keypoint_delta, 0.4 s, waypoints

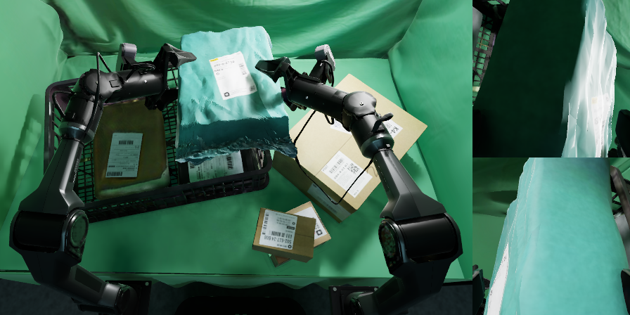R 72 609 466, -72 33 61, 42 91 1, 100. L -136 600 471, 66 52 55, 42 -86 30, 100. Camera 886, -2 92 40, 100 2 0

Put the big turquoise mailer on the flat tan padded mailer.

R360499478484485467465492475 L430517478477510522496505490
